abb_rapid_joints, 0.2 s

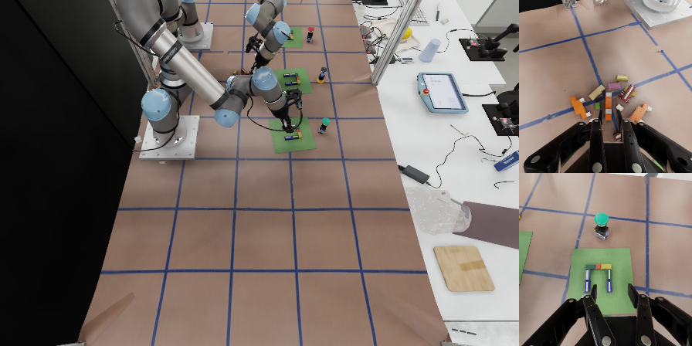R joints 70 -82 129 -158 -79 -27, 546 -377 104, 40 7 -92, 15 -99 -1, 60. L joints -120 -120 -91 -88 86 -189, 364 -13 69, -47 18 -87, 36 93 0, 27. Camera 416 -1107 1033, 0 47 -88, 100 1 0
T_ROB_R: MoveAbsJ [69.6,-82.4,128.9,-158.0,-78.6,-26.7], vmax, fine, tool0;
T_ROB_R: g_MoveTo 59.5;
T_ROB_L: MoveAbsJ [-120.3,-119.9,-90.6,-88.1,86.4,-188.5], vmax, fine, tool0;
T_ROB_L: g_MoveTo 27.2;

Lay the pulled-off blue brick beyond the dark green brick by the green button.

T_ROB_R: MoveAbsJ [75.2,-81.0,108.0,-120.8,-89.3,-23.3], vmax, fine, tool0;
T_ROB_R: g_MoveTo 59.7;
T_ROB_L: g_MoveTo 26.9;
